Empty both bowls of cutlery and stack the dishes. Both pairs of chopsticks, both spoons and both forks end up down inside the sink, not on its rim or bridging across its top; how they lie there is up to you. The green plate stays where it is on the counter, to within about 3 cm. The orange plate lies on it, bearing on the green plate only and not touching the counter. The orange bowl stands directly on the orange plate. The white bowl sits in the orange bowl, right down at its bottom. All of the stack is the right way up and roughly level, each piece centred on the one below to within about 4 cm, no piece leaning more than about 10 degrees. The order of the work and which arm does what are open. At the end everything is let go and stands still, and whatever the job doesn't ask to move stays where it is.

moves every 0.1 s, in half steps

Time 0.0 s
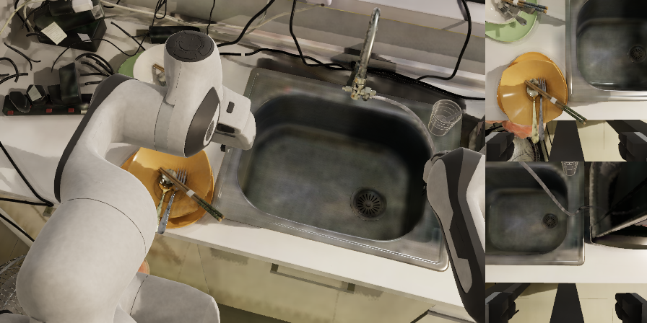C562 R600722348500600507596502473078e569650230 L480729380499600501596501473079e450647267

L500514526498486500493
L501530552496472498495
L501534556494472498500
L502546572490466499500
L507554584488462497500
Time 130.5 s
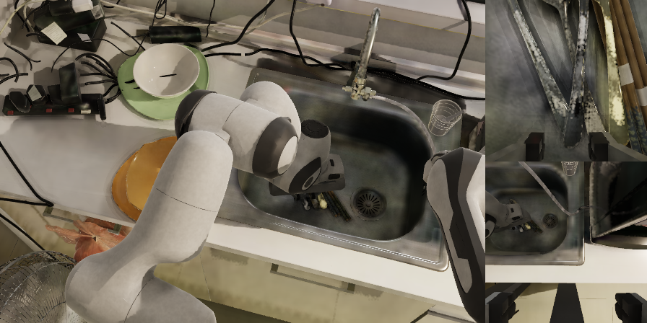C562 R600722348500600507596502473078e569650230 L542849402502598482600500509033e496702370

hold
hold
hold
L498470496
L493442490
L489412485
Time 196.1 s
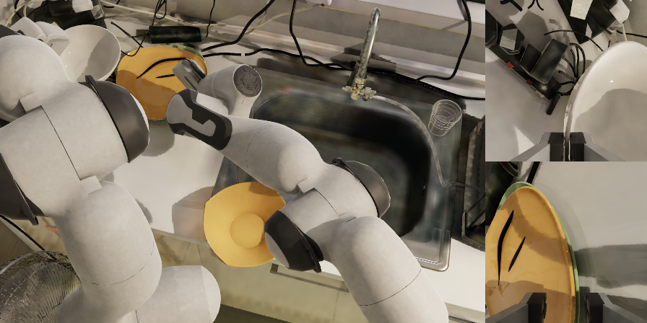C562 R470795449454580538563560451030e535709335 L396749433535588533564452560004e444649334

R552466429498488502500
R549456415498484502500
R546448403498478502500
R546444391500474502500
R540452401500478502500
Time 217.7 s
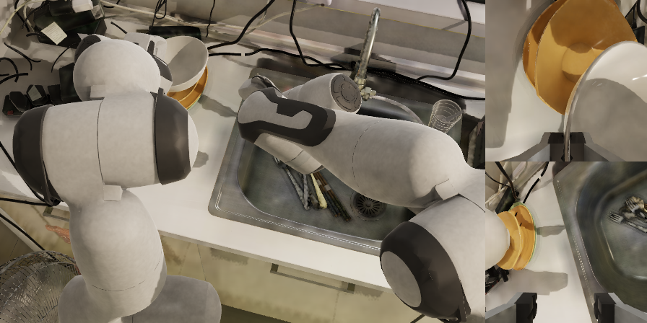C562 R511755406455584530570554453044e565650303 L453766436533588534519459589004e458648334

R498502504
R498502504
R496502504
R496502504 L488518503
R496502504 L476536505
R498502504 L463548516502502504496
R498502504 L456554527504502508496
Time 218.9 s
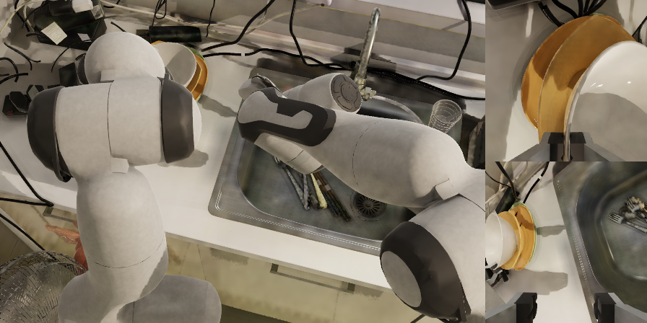C562 R511755406455584530570554453044e565650303 L445777440524589539522456587004e458653344

R498502504 L483516521513504513496
R498502504 L483516519509504512496
R498504504 L485516517509504510496
R498504502 L485516517508504508496
R498504502 L489512515506504506496
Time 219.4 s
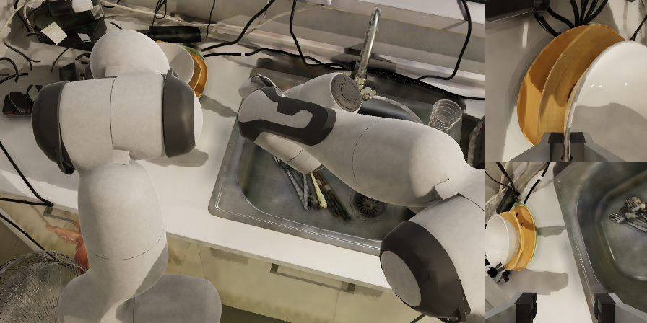C562 R510755407455584530569555453044e565650304 L443781441517588544526453584004e458656348

R498504502 L491512515504504504496
L491512515504502504496
L493508514504502502496
L495504512
L495500512
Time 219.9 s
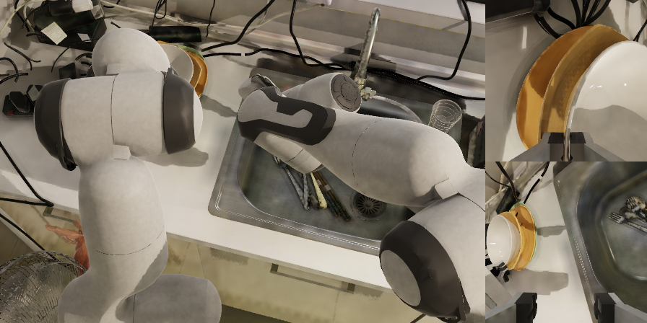C562 R510755407455584530569555453044e565650304 L442783442516588544527453584004e458657350

L495498510
L495496510
L496496508
L496498508
L496498508
L496498508
L496498508
L496498508
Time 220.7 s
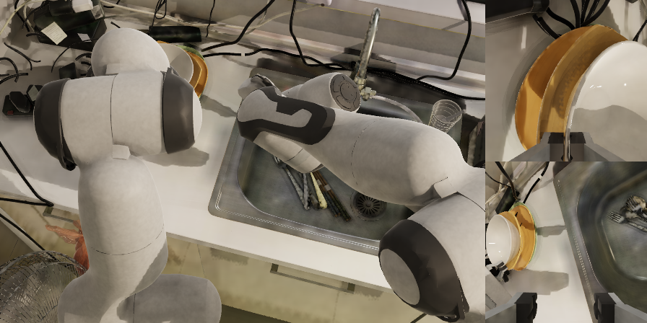C562 R510756407454584530569555453044e564650304 L442783442516588545527453584004e458657350

L496498508
L496498506
L498500504
hold
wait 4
L500500500500500500514
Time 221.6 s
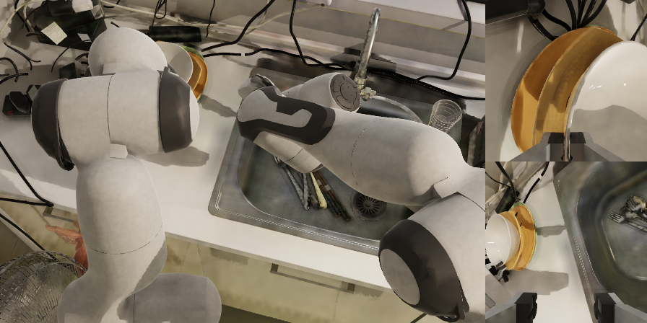C562 R510756407454584530569555453044e564650304 L442783443516588545528452583005e457658351

L500500500500500500510
L500500500500500500510
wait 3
L498490492
L495480486
L493468478
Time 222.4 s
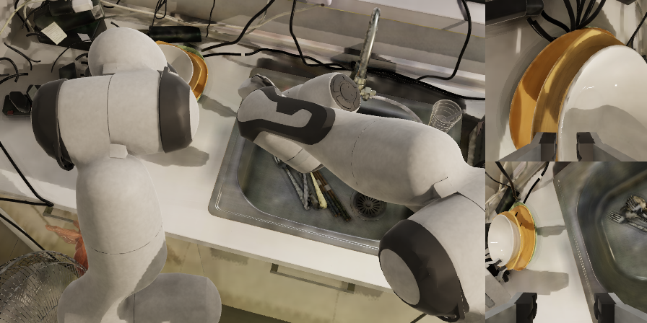C562 R510756407454584530569555453044e564650304 L441782444516587546528452583015e457657350

L492456472
L486434459498510502500
L479416443494518502500
L470400426490528503511
L467390412488536501511
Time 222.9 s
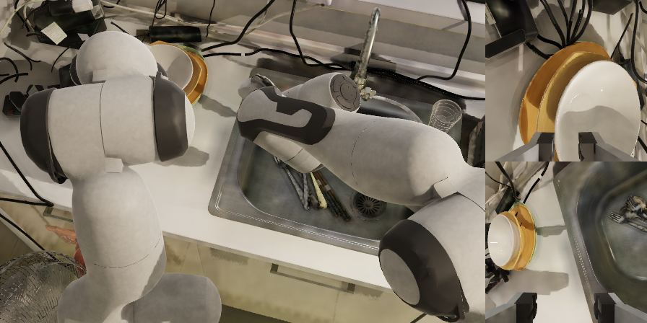C562 R510756407454584530569555453044e564650304 L436772441516588544538453580021e456652342

L466388402484540501515
L468390398484542501508
L470394398482542501513
L468398398482544503509
L481430417486530501506
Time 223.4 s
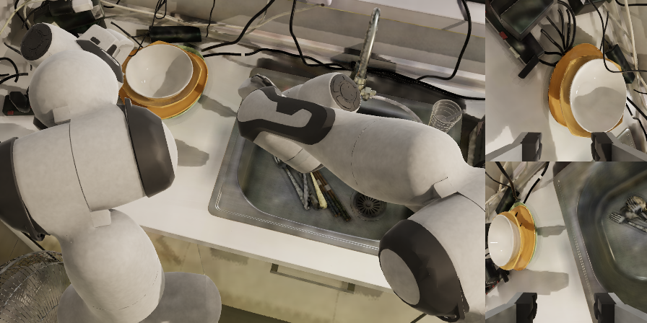C562 R510756407454584530569555453044e564650304 L427752430524591533560459569038e453644324

L494462436488516501500
L509492453490508501500
L514508461490506501500
L514510465490504501500
L512508467492504502500
